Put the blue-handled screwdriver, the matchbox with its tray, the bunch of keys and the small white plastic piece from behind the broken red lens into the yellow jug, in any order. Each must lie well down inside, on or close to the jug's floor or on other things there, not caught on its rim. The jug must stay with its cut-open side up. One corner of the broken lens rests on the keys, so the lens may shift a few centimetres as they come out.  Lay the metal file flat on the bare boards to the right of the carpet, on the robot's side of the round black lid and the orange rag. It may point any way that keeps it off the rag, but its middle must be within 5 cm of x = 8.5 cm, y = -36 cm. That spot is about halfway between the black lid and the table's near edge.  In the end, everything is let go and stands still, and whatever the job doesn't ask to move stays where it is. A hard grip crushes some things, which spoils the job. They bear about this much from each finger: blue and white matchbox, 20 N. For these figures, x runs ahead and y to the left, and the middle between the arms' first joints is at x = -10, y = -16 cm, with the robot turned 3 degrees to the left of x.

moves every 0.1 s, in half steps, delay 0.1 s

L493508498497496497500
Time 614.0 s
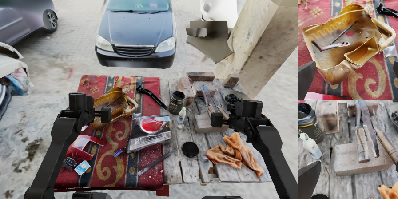C548 R597650360501567574600502497087 L442649364503568574600500496087

L471534496488482492500
L442566487479462482500
L419596472469444475500
L402614455464430471500
L397624436458420468500
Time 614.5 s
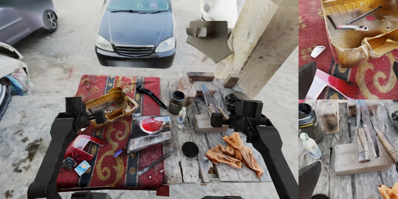C548 R597650360501567574600502497087 L429663360492579561596489527086

L400626415458412467500
L409620399461408470500
L426608391464410473500
L445592390468416478500
L464572402472430483500
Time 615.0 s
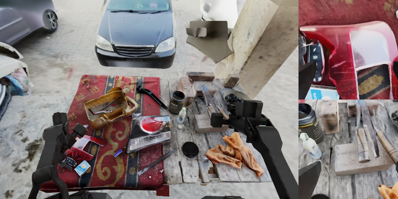C548 R597650360501567574600502497087 L407692336483597519545490589086

L478552423478446487500
L490528455486468492500
L498510482495488498500
hold
hold
